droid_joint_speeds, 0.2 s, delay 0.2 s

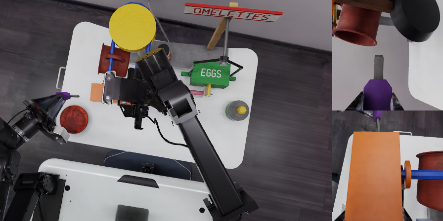R joints 38 117 124 -71 -33 -49, 320 57 311, -6 66 -75, 100 8 -1, 46. L joints 12 45 24 -5 41 99, 285 247 243, 78 -51 -36, -39 4 -92, 27. Camera 262 -67 999, 5 1 -100, 16 -99 0

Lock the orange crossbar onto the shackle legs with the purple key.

[-0.05, -0.06, 0.04, -0.06, -0.09, -0.03, 0.32, 0.28, 1.57, 0.57, -0.96, -0.15, 0.77, 1.00]
